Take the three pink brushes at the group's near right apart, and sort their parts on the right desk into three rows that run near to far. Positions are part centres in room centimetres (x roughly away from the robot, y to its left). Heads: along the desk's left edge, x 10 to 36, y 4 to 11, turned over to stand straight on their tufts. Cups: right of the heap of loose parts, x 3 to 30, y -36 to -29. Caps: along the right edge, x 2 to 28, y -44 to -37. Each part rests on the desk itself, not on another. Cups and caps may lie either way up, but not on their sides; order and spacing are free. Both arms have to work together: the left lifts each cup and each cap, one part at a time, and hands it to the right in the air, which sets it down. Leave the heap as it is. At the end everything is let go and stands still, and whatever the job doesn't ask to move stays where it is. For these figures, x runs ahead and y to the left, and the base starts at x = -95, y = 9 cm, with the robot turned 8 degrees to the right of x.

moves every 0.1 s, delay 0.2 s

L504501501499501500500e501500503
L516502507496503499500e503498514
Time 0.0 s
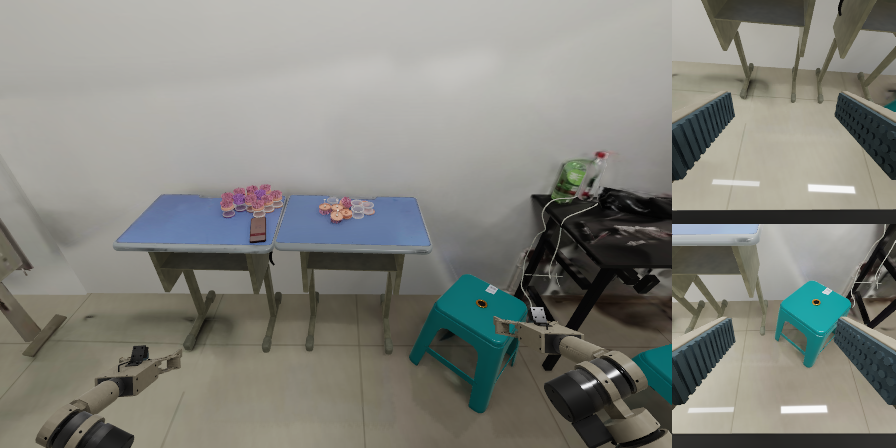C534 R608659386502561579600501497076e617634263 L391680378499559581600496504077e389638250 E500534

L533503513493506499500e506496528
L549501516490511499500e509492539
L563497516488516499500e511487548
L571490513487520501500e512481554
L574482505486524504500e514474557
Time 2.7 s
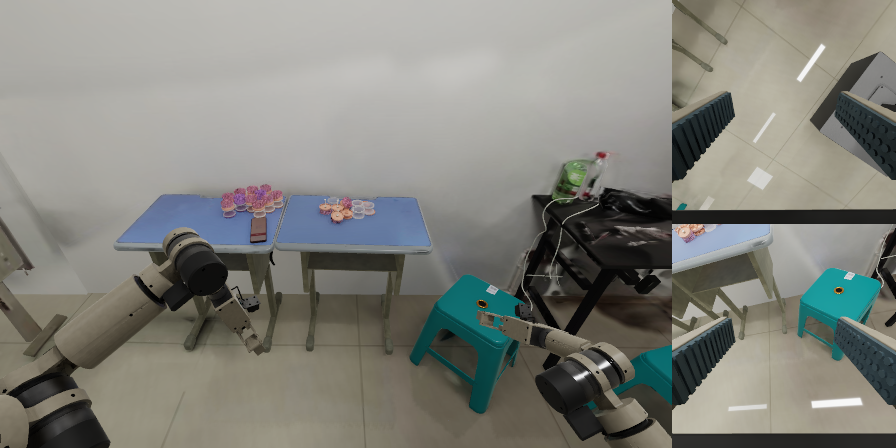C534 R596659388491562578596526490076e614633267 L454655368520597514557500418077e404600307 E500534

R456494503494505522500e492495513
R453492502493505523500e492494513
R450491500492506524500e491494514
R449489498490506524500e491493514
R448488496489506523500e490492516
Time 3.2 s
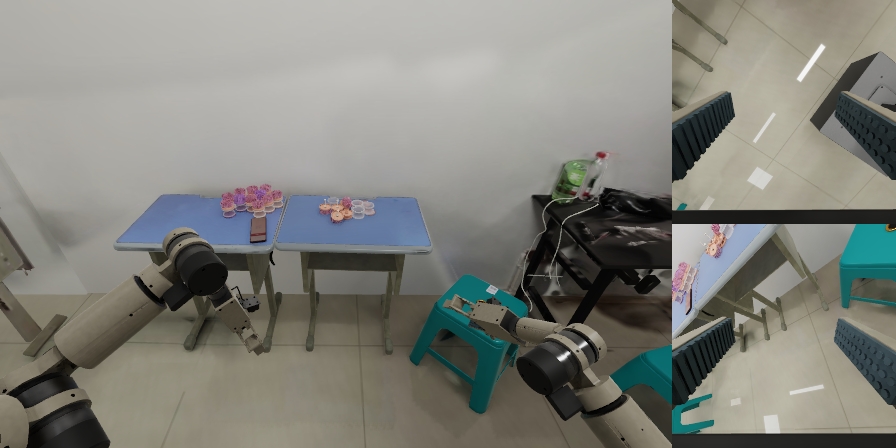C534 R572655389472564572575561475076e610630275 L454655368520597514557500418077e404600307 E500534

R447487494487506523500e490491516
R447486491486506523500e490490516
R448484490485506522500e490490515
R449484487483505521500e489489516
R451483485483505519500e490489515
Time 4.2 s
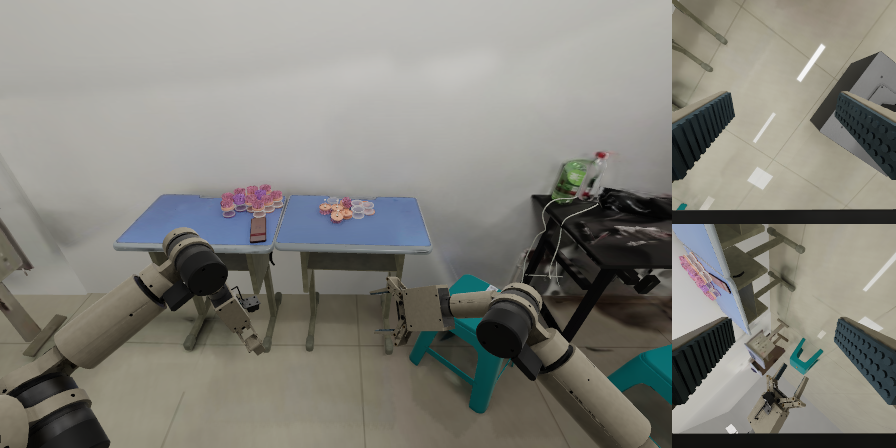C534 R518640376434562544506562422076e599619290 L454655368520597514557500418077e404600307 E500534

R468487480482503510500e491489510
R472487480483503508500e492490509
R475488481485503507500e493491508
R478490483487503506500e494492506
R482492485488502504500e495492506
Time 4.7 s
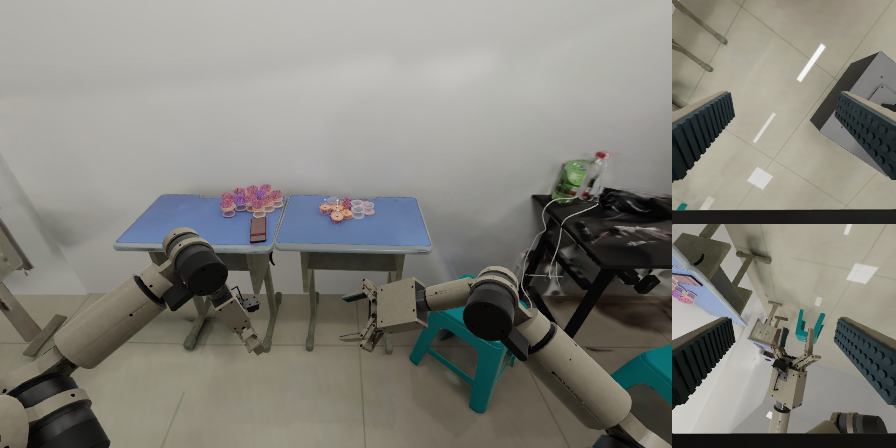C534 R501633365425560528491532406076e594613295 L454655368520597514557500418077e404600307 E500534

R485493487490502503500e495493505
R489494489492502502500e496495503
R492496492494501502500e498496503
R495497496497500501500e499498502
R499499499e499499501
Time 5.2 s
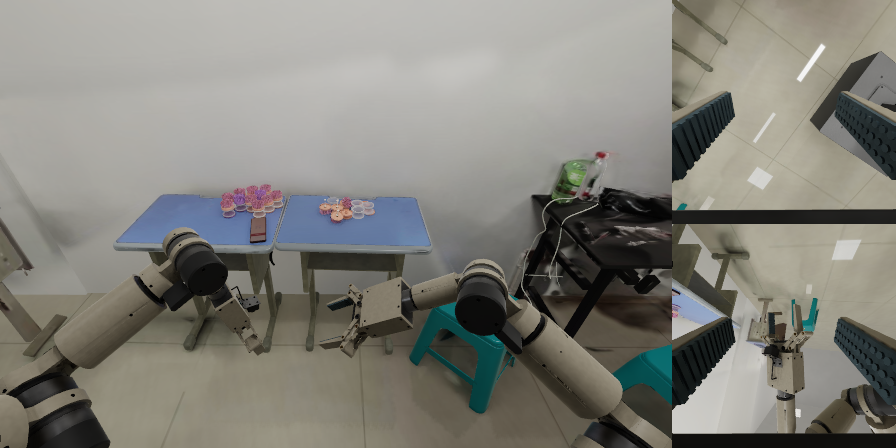C534 R493629358422560519485512402076e592610298 L454655368520597514557500418077e404600307 E500534

hold
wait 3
B505500501
B510501501
B515502501
B518502500
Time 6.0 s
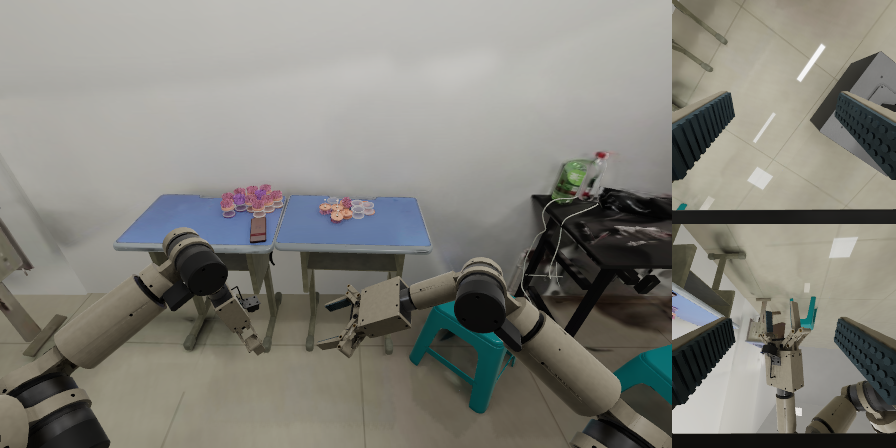C534 R492628357422560518485510402076e592610299 L454655369520597514557500418077e404600308 E500534

B520502500
B520503500
B520503500
B520503500
B520503500
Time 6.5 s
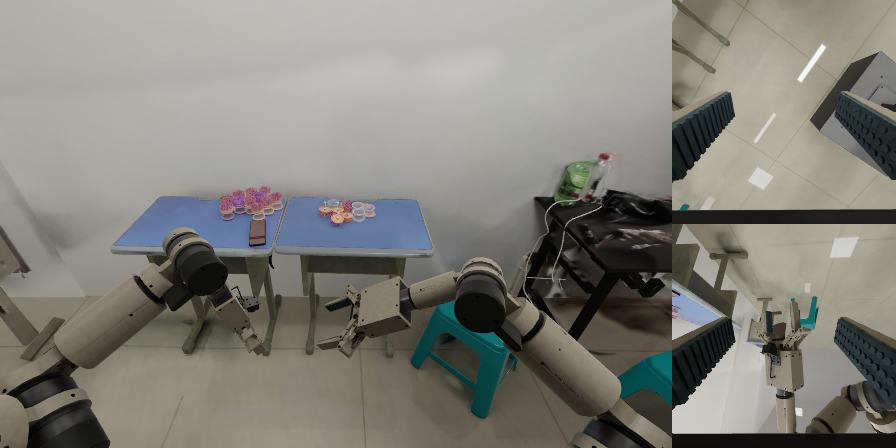C534 R486629353422560519484510402076e585610293 L448655365520597514556500417077e398600304 E500534

B520503500
B520503500
B520503500
B520503500
B520503500
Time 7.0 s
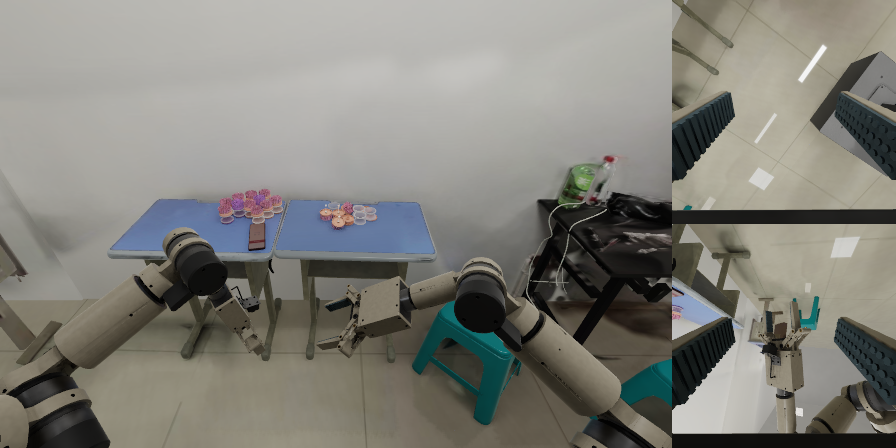C534 R487636355422560518485510402076e587617296 L449663366520597514557500418077e399608305 E500534

B520503500
B520503500
B520503500
B520503500
B520503500
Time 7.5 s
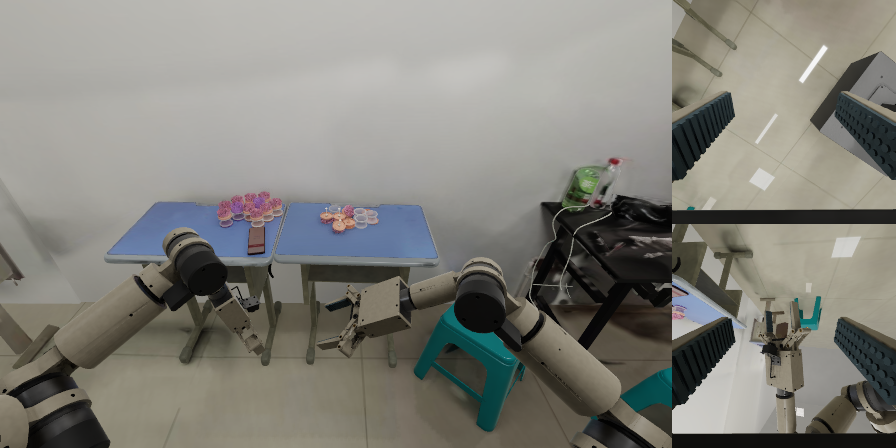C534 R497632352422560518485510402076e596613293 L459658363520597514557500418077e409603302 E500534

B520503499
B520503500
B520503500
B520503500
B520503500
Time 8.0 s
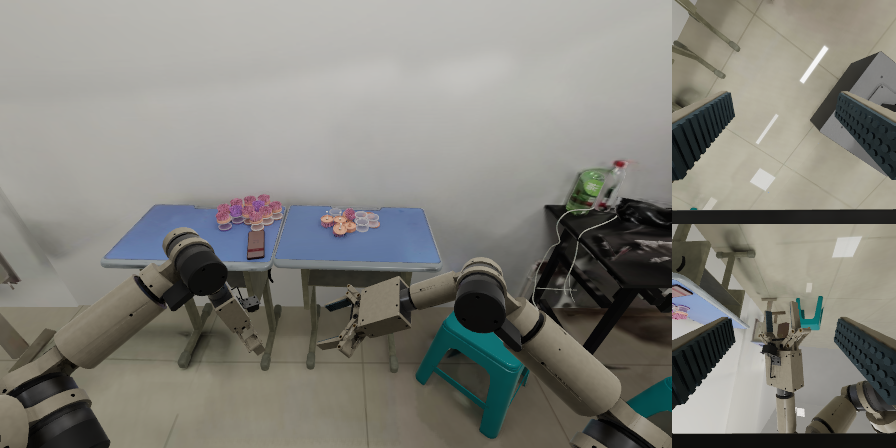C534 R492630357422560519484510402076e591612297 L454657369520597514556500417077e404602308 E500534

B520503500
B520503500
B520503500
B520503500
B520503500
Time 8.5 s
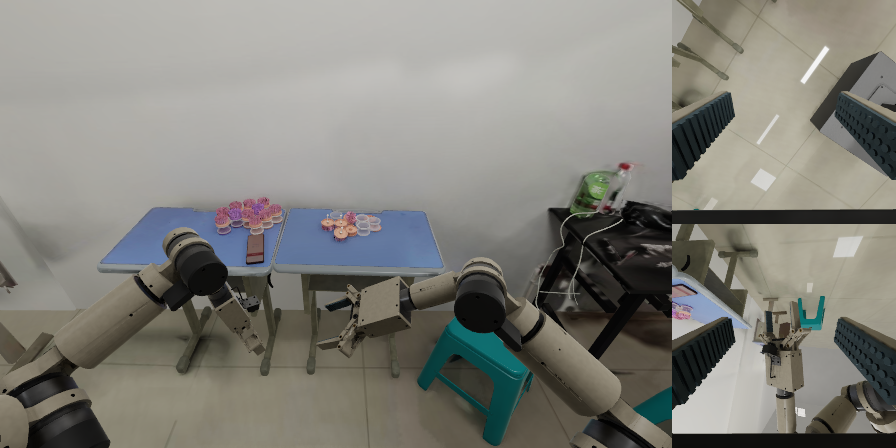C534 R490630354422560518484510402076e589611294 L452656365520597514556500417077e402601304 E500534

B520503500
B520503500
B520503500
B520503500
B520503500
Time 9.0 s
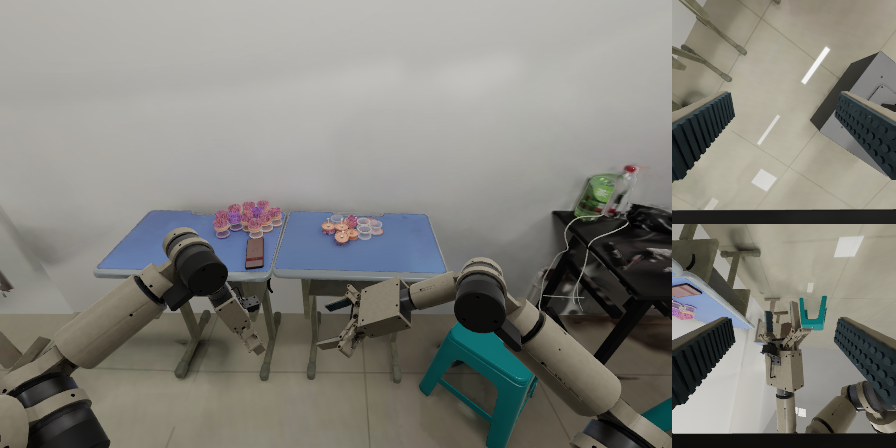C535 R495634351422560518485510402076e595615293 L457660363520597514557500418077e407605301 E500534

B520503500
B520503500
B520503500
B520503500
B520503500
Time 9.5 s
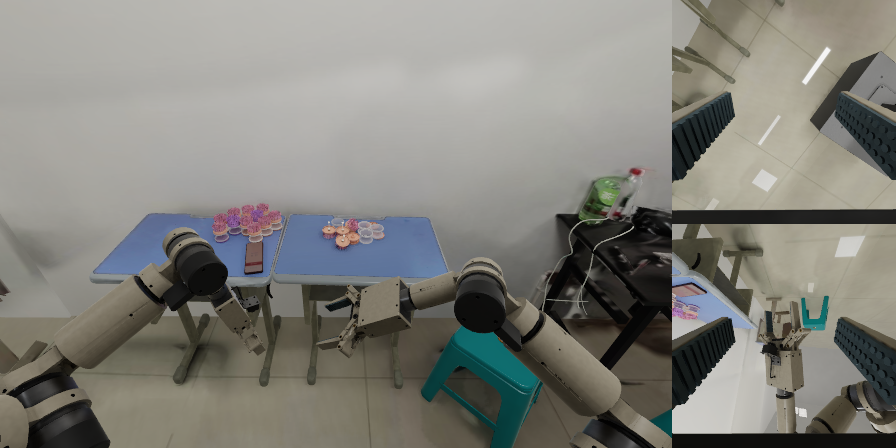C534 R491631355422560518485510402076e590613296 L453658366520597514556500417077e403603305 E500534

B520503500
B520503499
B520503499
B520503500
B520503500
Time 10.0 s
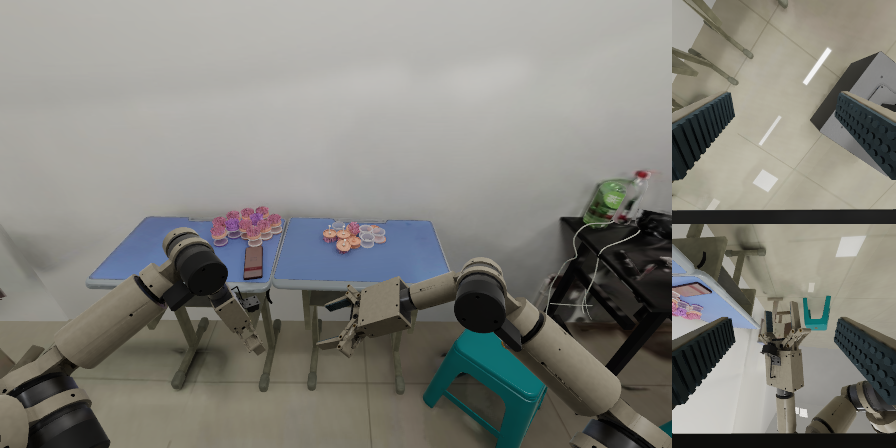C535 R488633351422560519484510402076e587614292 L450660363520597514556500417077e400604302 E500534

B520503500
B520503500
B520503500
B520503500
B520503500
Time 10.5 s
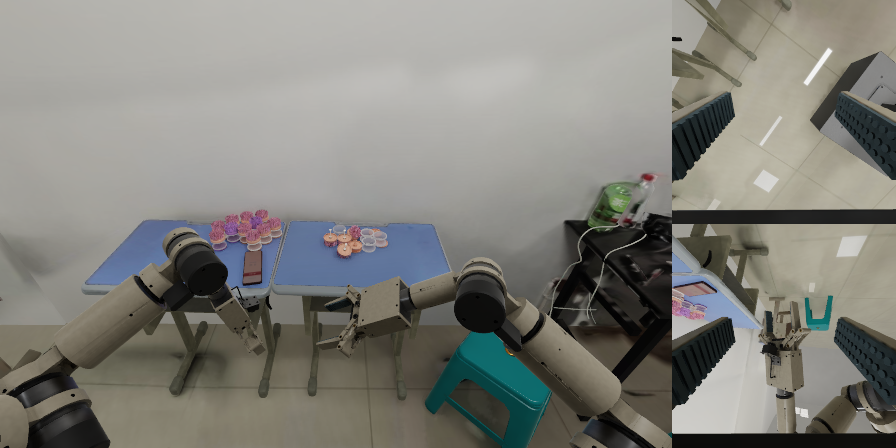C534 R490632356422560519484510402076e589613296 L452659368520597514556500417077e402604307 E500534

B520503500
B520503500
B520503500
B520503500
B520503500
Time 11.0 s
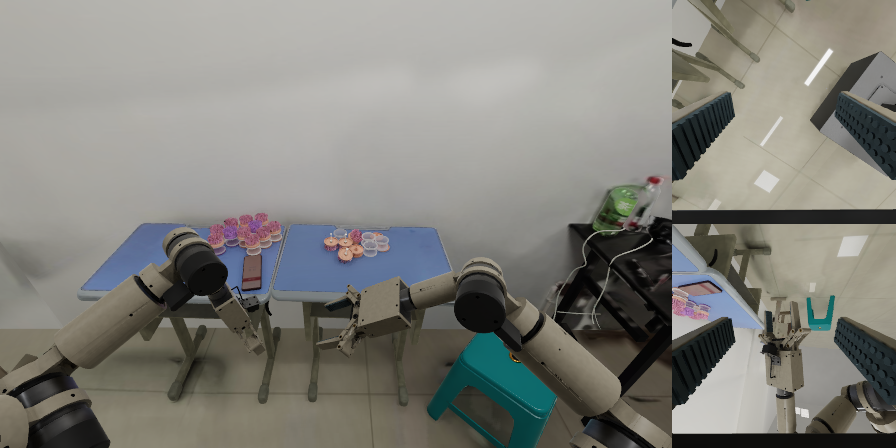C534 R489627356422560518485510402076e589608297 L451654367520597514557500418077e401599306 E500534

B520502500
B520502500
B520503500
B520503500
B520503500
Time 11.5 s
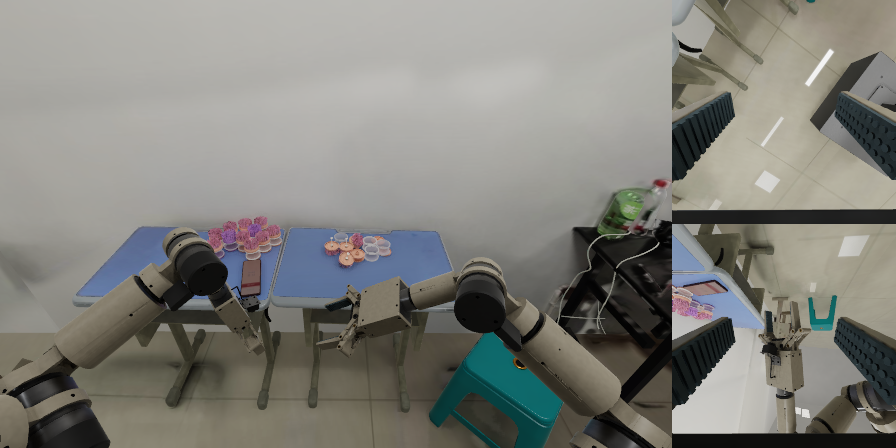C534 R490637354422560518485510402076e590619296 L452664366520597514557500418077e402609304 E500534

B520503500
B520503500
B520503500
B520503500
B520503500
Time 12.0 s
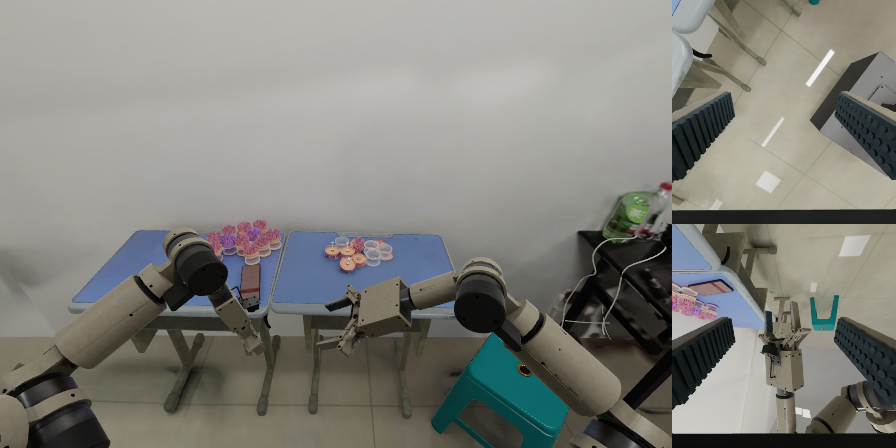C534 R493632353422560518485510402076e592613294 L455658364520597514557500418077e405603303 E500534

B520503500
B520503500
B520503500
B520503500
B520503500
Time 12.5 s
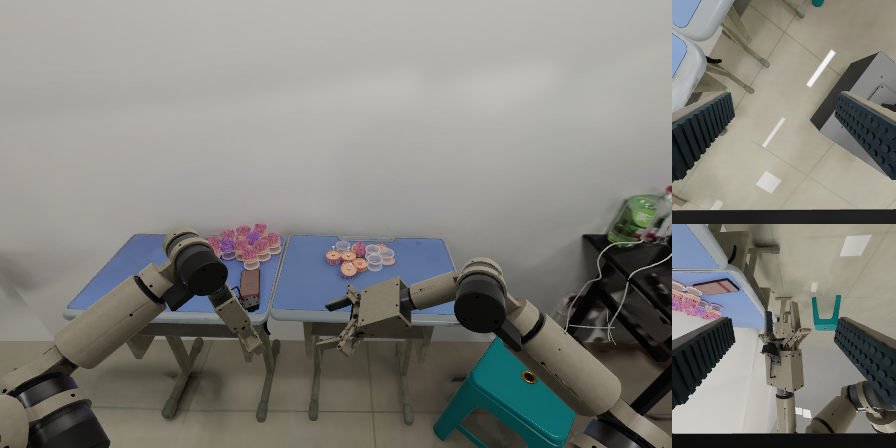C534 R495634355422560518485510402076e594616297 L457661367520597514557500418077e407606305 E500534

B520503499
B520503499
B520503500
B520503500
B520503500
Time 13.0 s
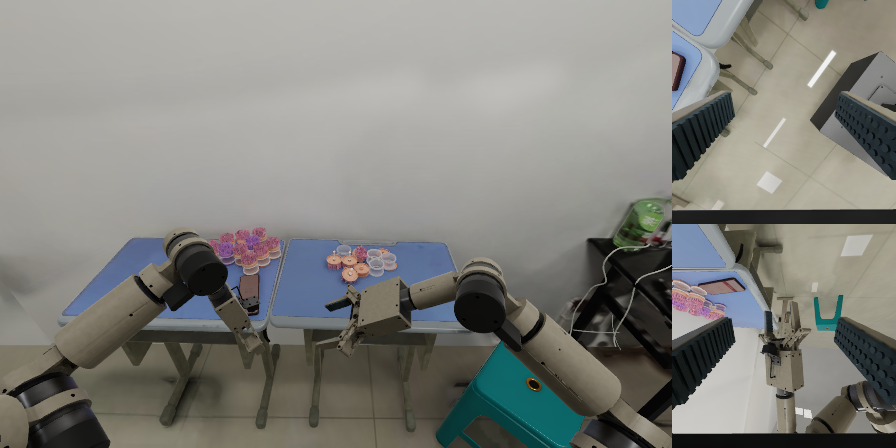C534 R491631353422560518485510402076e591612294 L453658365520597514557500418077e404602303 E500534

B520503500
B520503500
B520503500
B520503500
B520503500
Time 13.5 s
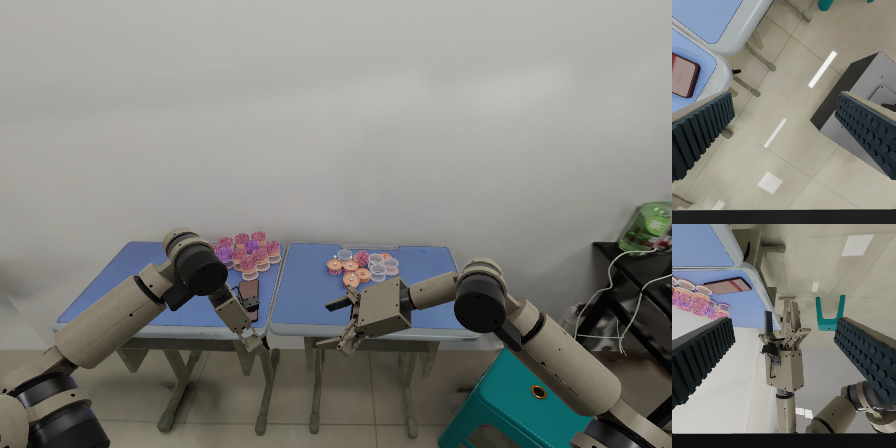C534 R488633353422560518485510402076e588614294 L450660364520597514557500418077e401604303 E500534

B520503500
B520503500
B520503500
B520503500
B520503500
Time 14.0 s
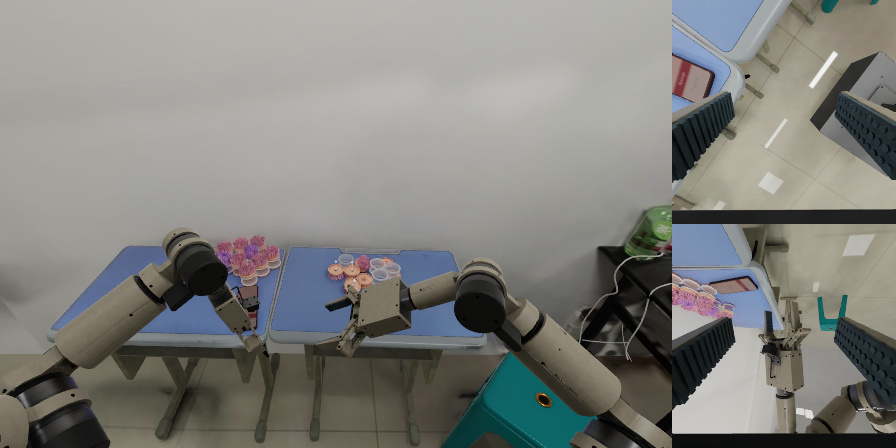C534 R492633353422560518485510402076e592614294 L454660364520597514557500418077e404604303 E500534

B520503500
B520503500
B520503500
B520503500
B520503499
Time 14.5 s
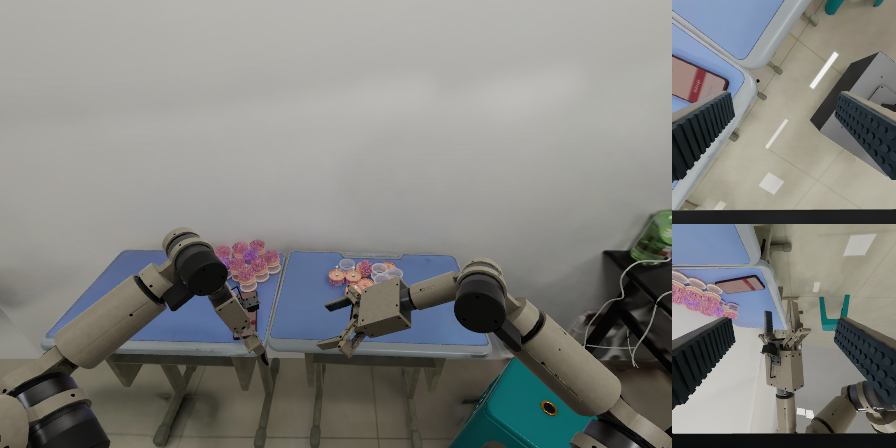C535 R492628354422560518485510402076e592610296 L454655366520597514557500418077e404600305 E500534

B520503500
B520503500
B520503500
B520503500
B520503500
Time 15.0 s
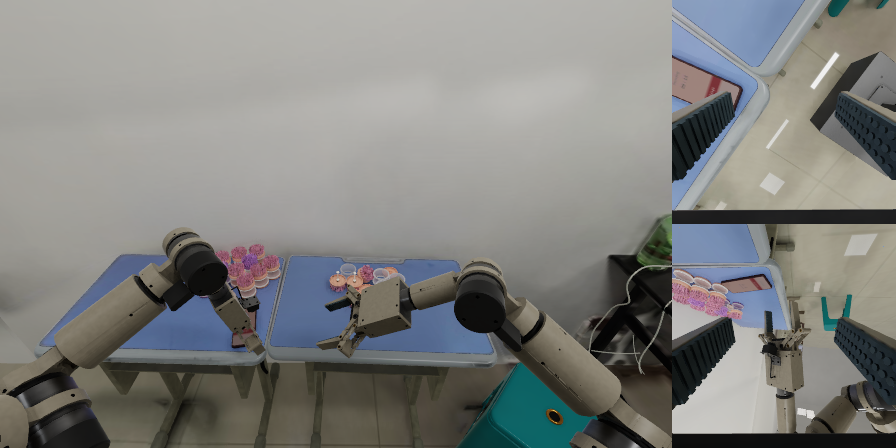C534 R490632355422560519484510402076e589613295 L452658367520597514556500417077e402603307 E500534

B520503500
B520503500
B520503500
B520503500
B520503499
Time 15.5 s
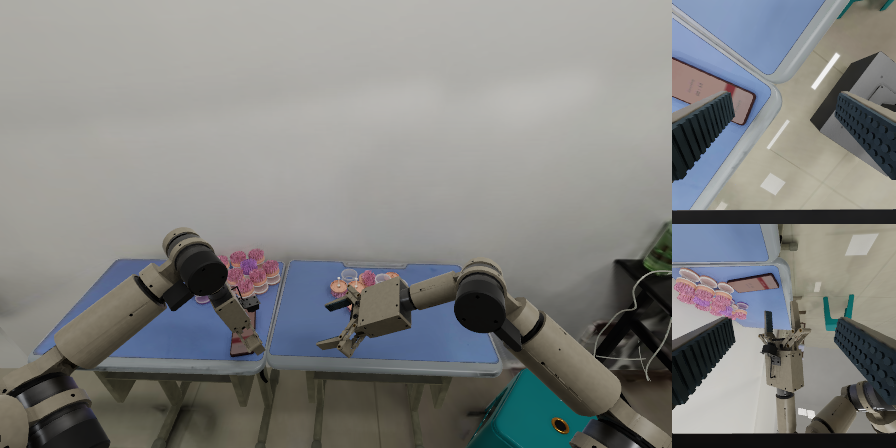C534 R489635356422560518485510402076e589616297 L451662367520597514556500417077e401607306 E500534

B520503499
B520503500
B520503500
B520503500
B519503500
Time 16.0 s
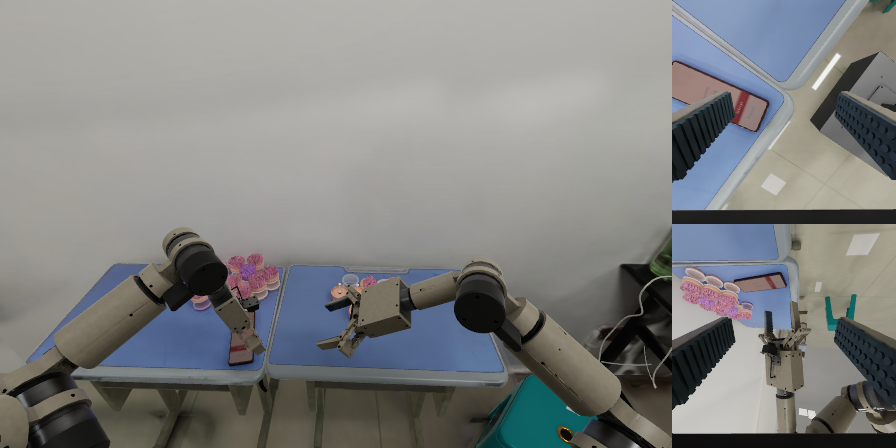C534 R491630355422560518484510402076e590611296 L453657367520597514556500417077e403602306 E500534

B520503500
B520503500
B520503500
B520503500
B520503500
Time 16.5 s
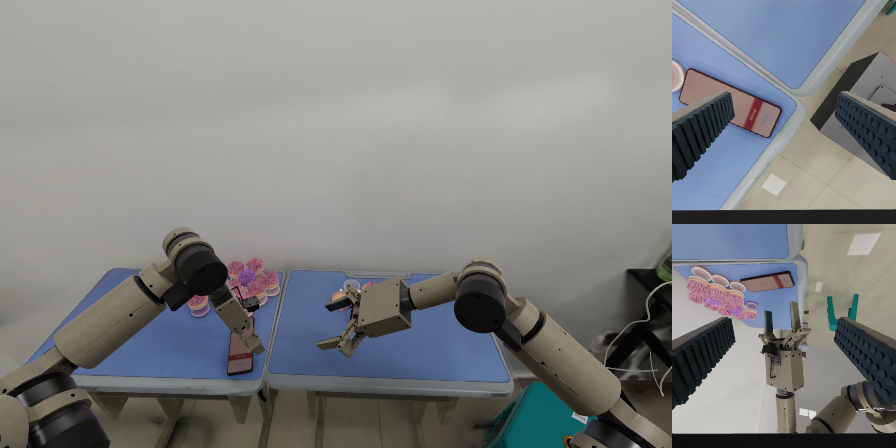C535 R492633353422560519484510402076e591614293 L454659364520597514556500417077e404604304 E500534

B520503500
B520503500
B520503500
B520503500
B520503500
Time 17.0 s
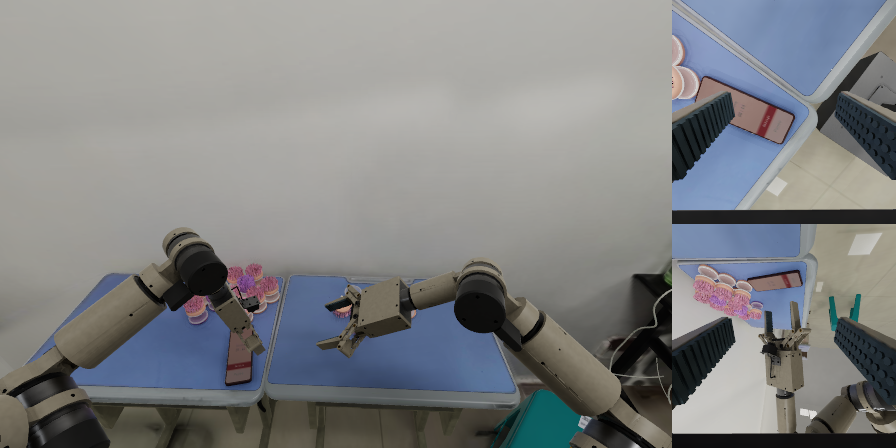C534 R491634353422560519484510402076e591615293 L453661364520597514556500417077e403605304 E500534

B520503500
B520503499
B520503500
B520503500
B520502500
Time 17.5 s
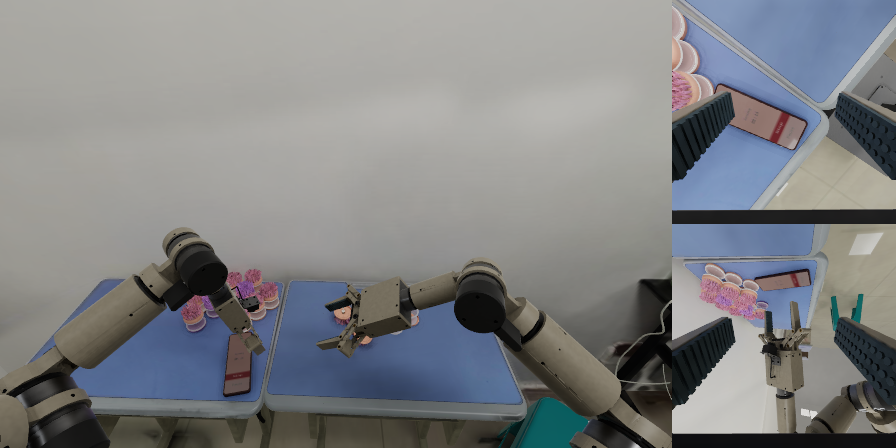C535 R490633355422560518485510402076e590615296 L452660366520597514557500418077e403605305 E500534

B520502500
B520503500
B520503500
B520503499
B520503500
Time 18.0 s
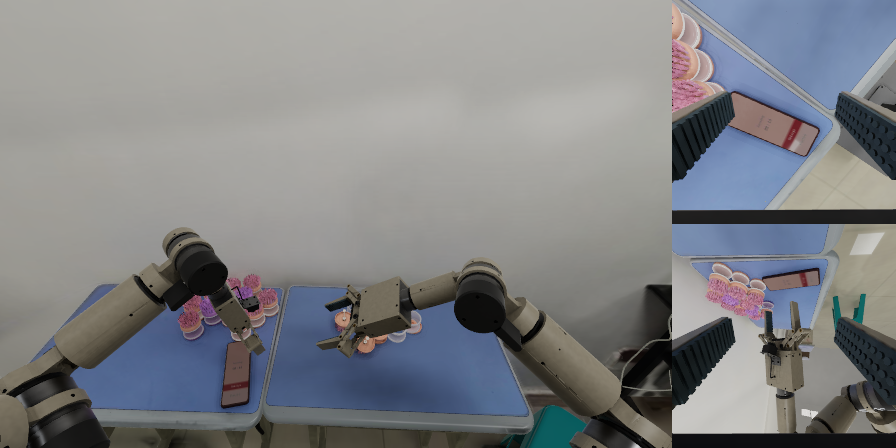C535 R490632353422560518485510402076e590613294 L452659364520597514556500417077e402604303 E500534

B520503500
B520503500
B520503500
B520503500
B520503500
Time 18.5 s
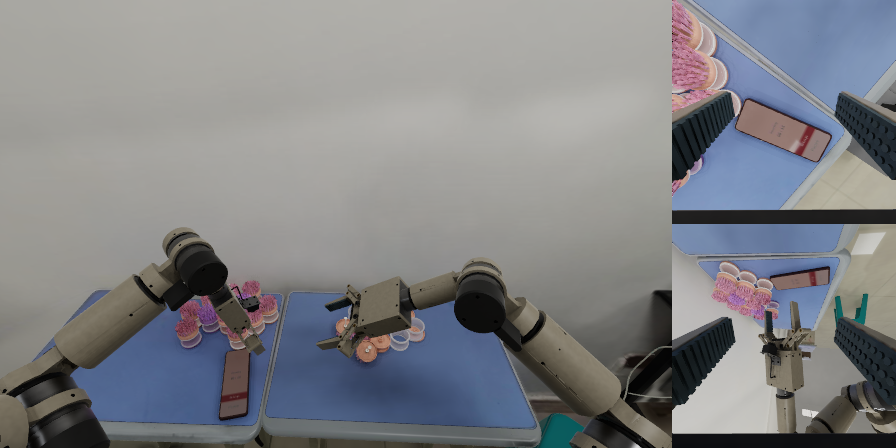C534 R491631355422560517486510401076e592612297 L453657366520597515558500418077e404602304 E500534

B520503500
B520503500
B520503500
B520503500
B520503500
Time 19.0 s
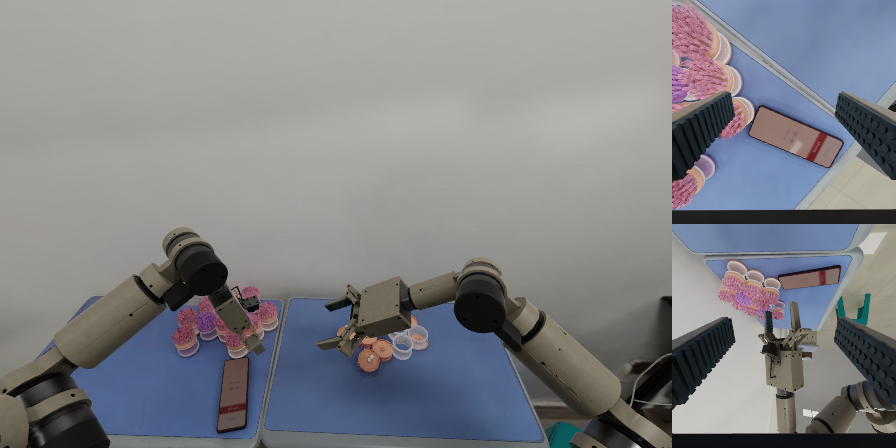C534 R491630357422560518485510402076e590611298 L453657368520597514556500417077e403602307 E500534

B520503500
B520503500
B520503499
B520503500
B520503500
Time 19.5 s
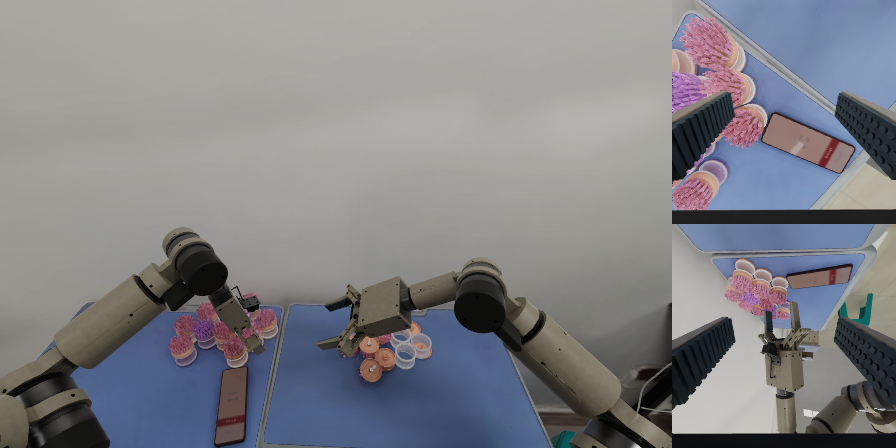C534 R493632354422560519484510402076e592613294 L455659366520597514556500417077e405604305 E500534

B520503500
B520503500
B520503500
B520503500
B520503499
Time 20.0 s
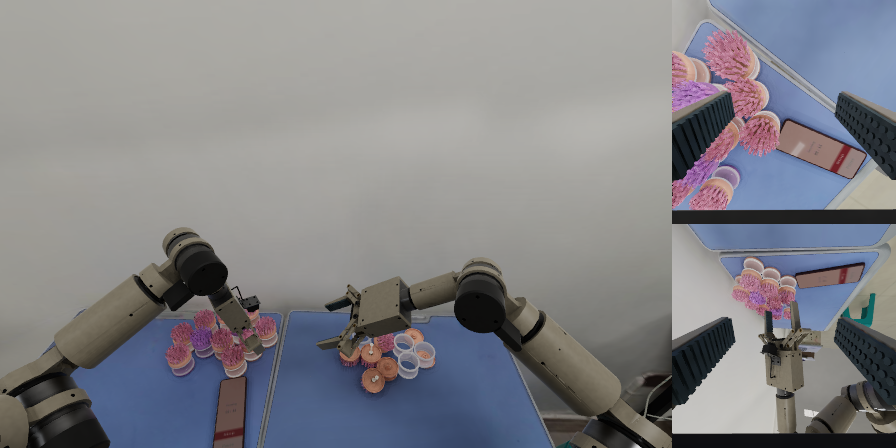C535 R494629353422560518485510402076e593611294 L456656365520597514557500418077e406601304 E500534

B520503500
B520503500
B520503500
B520503500
B520503500
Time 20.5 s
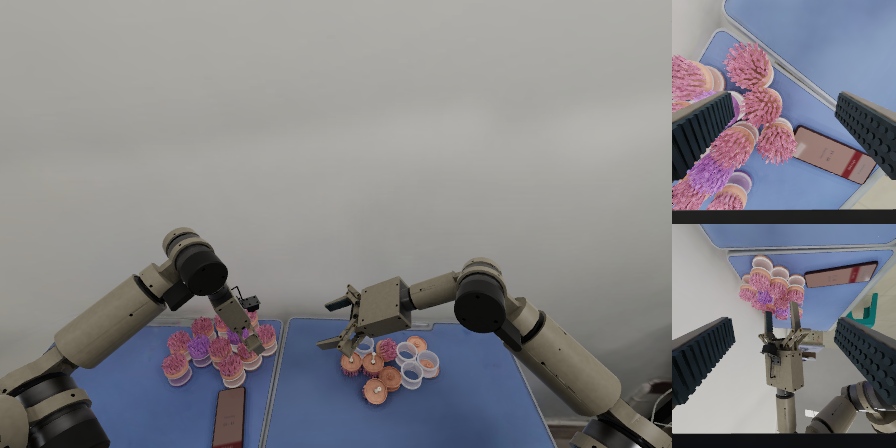C534 R487631353422560518485510402076e586612294 L448657364520597514556500417077e399602303 E500534

B520503500
B520503500
B520503500
B520503500
B520503500
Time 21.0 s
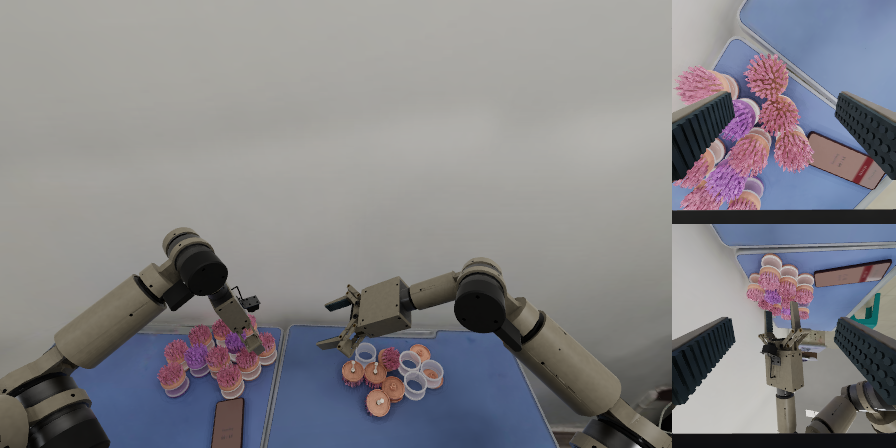C535 R492633354422560517486510402076e592614296 L454660365520597514557500418077e405605304 E500534

B520503499
B515502499
B510502500
B505501500
hold
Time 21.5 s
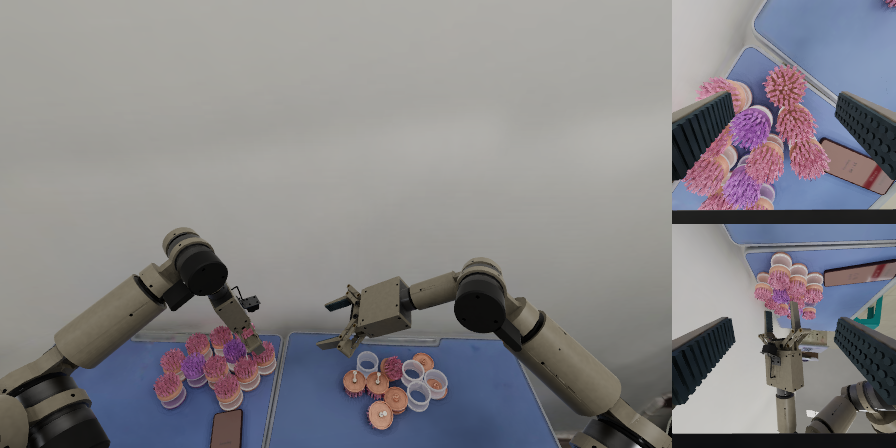C533 R488627355422560519483510402076e586608294 L450654367520597514555500417077e399598306 E500535

hold
E500595
E500595
E500552
E500511
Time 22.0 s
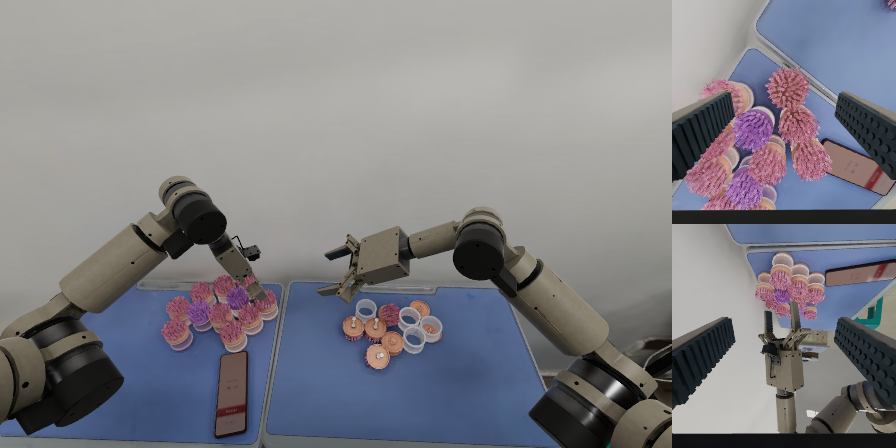C542 R489631356422560518485510402076e588612296 L451658367520597514556500417077e401602306 E500543

hold
hold
L502505501500500500486
L505510502500500500486
L506512501499501500489
L505511500
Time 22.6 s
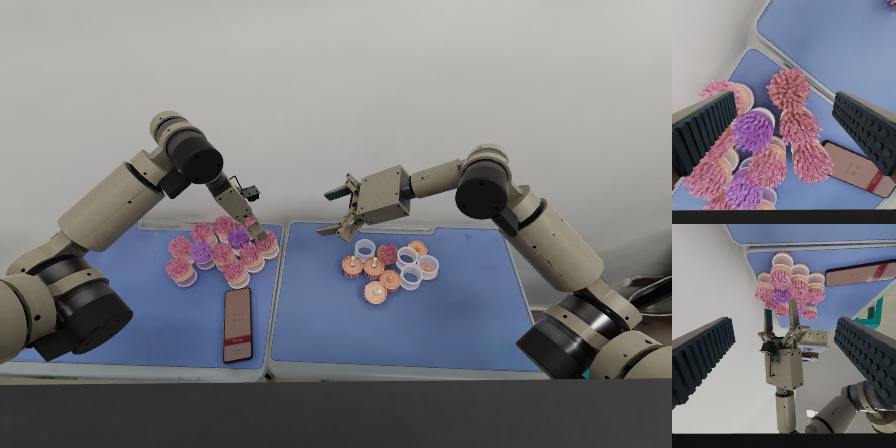C553 R492626353422560518485510402076e592607294 L455654365520597514557500418069e405598303 E500553

L503512500
L502514500
L501514500
L501514500
L501514500
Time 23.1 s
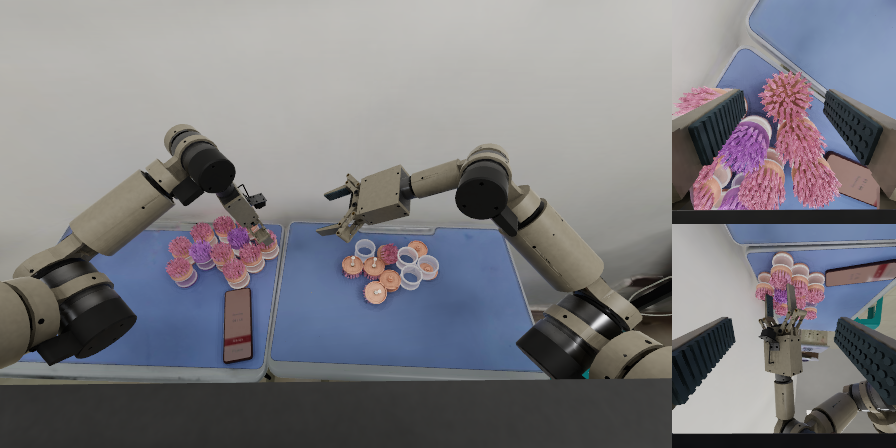C553 R492626353422560518485510402076e592607294 L457661365520597513556500417063e406599302 E500553

L500514499e496502500
L500510499e495501500
L499507500
L500506500
L500504500500500500473
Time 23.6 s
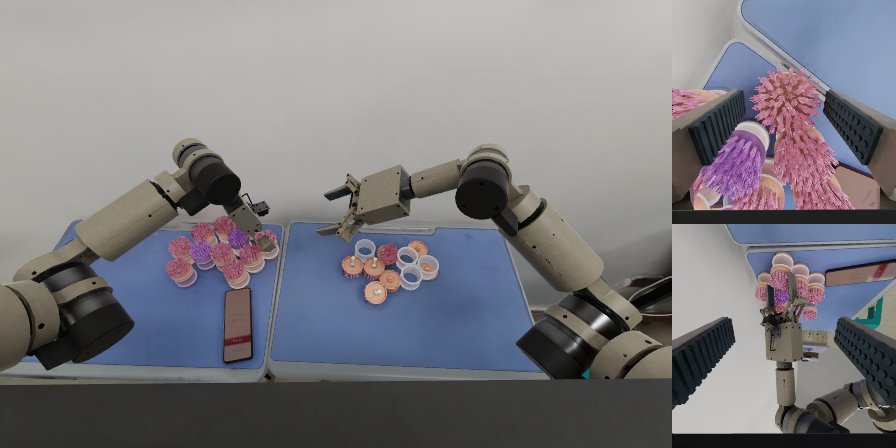C553 R492626353422560518485510402076e592607294 L457668365520597513556500417063e406600302 E500553

L500501500500500500473
L500500500500500500481
L500500500500500500487
L500500500500500500487
L500500500500500500487
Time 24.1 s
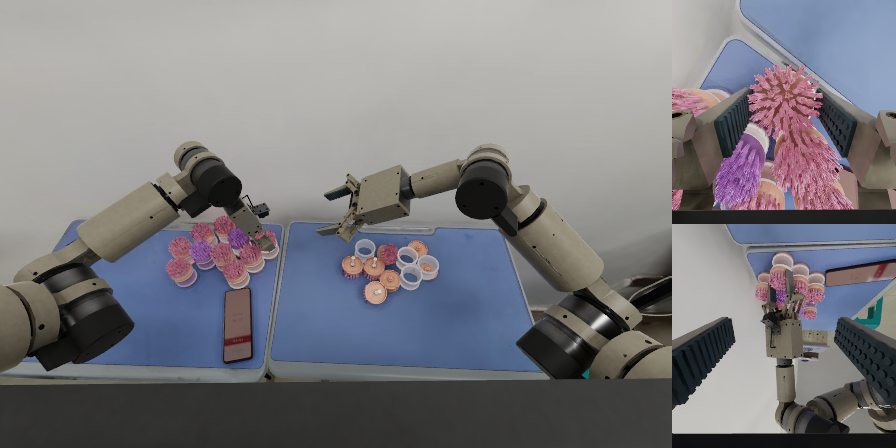C553 R492626353422560518485510402076e592607294 L457669365520597513556500417050e406600302 E500553

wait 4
L500494499
L500488499
L500486500500499499490
L500486501
L500486501499499499490
L500486500
L501486500500500499490
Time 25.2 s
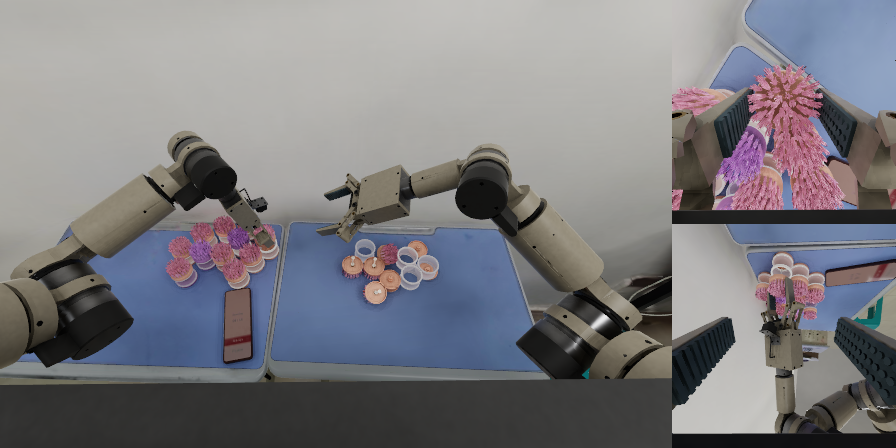C553 R492626353422560518485510402076e592607294 L457662365521597513557499418050e405599303 E500553

L501487501500500499490
L502488500497497495490e494493505
L505488498495496492490e492494504
L505488498495496493490
L507489498494495491490
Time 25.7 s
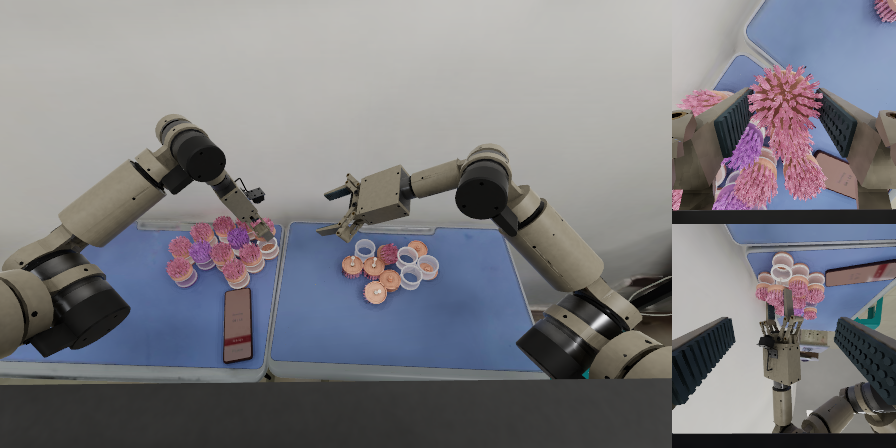C553 R492626353422560518485510402076e592607294 L459655364528596510559491420050e404596304 E500553

L508490497493494488490
L509491496492493487490
L510491496492493486490
L511492496492493485490
L511493496491493485490
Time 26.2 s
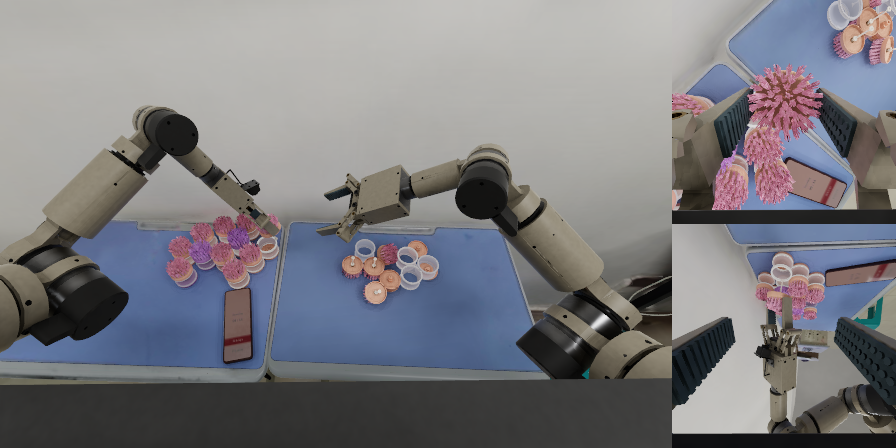C553 R492626353422560518485510402076e592607294 L463650362546589502562470428050e402595304 E500553

L510493496491493486490
L510493496491493486490
L511493496490493485490
L511493496491493485490
L511493496491492486490
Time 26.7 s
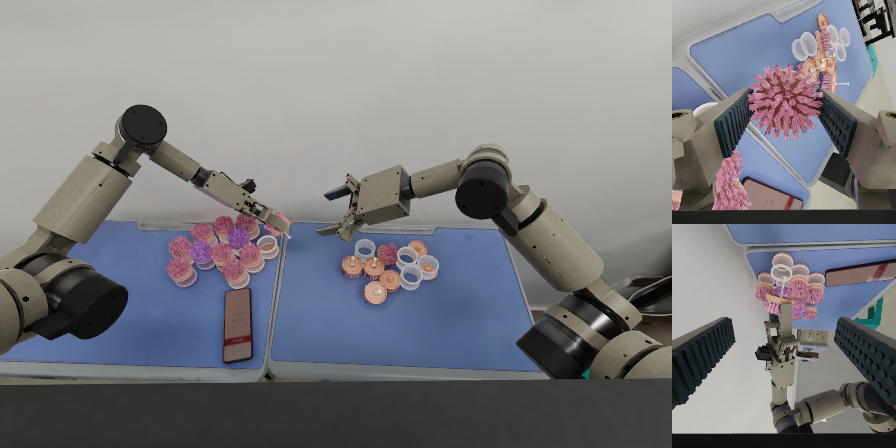C553 R492626353422560518485510402076e592607294 L470646360569572496558441444050e399599302 E500553

L510493496490492486490
L510493496491493485490
L511493496491493485490
L511493496491493485490
L511493496491493485490
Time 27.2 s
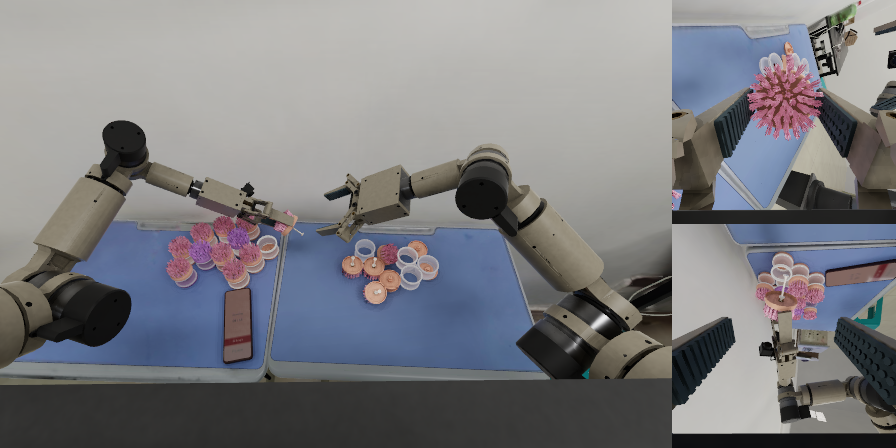C553 R492626353422560518485510402076e592607294 L476642358587549496545419463050e399605298 E500553

L511493496491493486490
L510492496491493486490
L510491496492494487490
L510491496492495488490
L509491496493495489490
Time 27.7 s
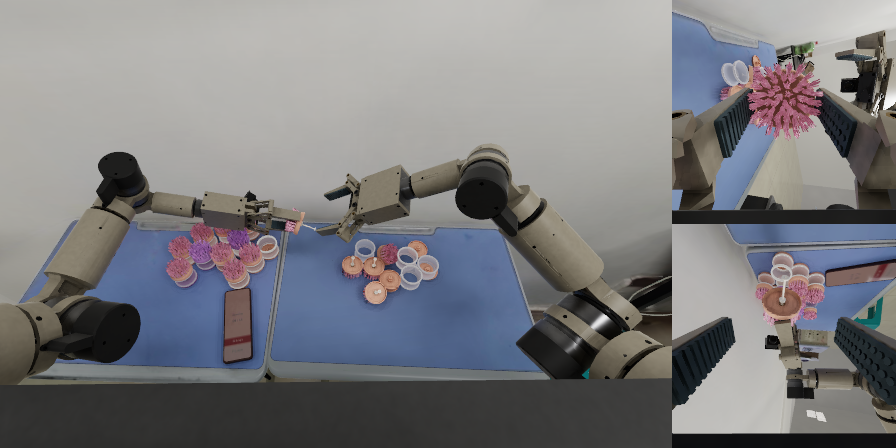C553 R492626353422560518485510402076e592607294 L482637356598521503521404483050e402613290 E500553

L509491497493495490490
L507493497494496492490
L505495498496497494490
L502497499498498497490
Le496503498
